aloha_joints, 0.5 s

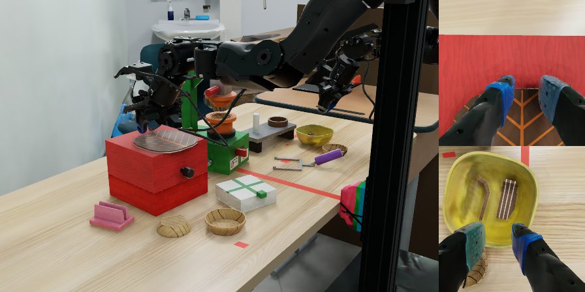R joints -3 37 -1 84 37 2 -57, 282 -299 96, 41 -1 -91, -3 -100 -1, 18. L joints -39 -18 19 52 -26 -3 52, 458 198 143, 57 -6 -82, -10 -100 0, 19. Camera -266 912 470, 56 -75 -34, -80 -60 -1
[-0.685, -0.322, 0.326, 0.908, -0.450, -0.048, 0.913, 0.20, -0.046, 0.644, -0.017, 1.475, 0.649, 0.041, -0.997, 0.19]

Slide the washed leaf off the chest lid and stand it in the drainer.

[-0.605, -0.355, 0.308, 1.018, -0.467, -0.020, 0.980, 0.21, -0.046, 0.644, -0.017, 1.475, 0.649, 0.041, -0.997, 0.19]
